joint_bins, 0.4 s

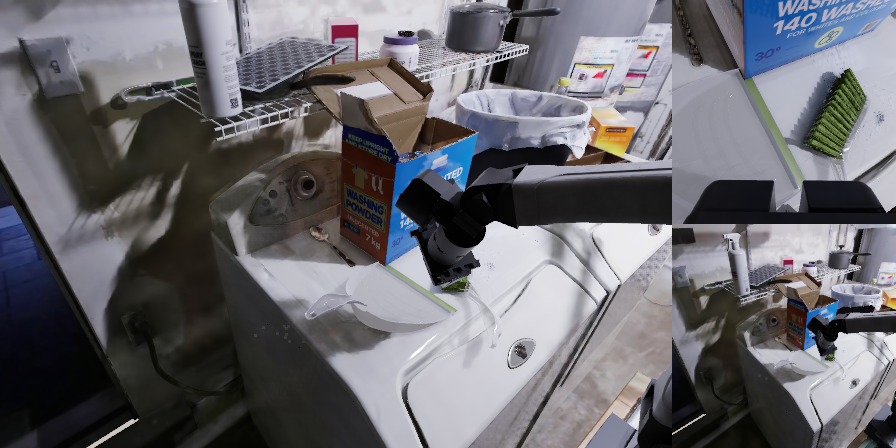R joints 15 96 74 -46 30 30, 355 27 95, 44 -40 -80, -41 -89 21, 0. Camera 86 482 564, 65 -51 -57, -61 -79 1

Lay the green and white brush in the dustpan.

99 142 152 106 96 136 144
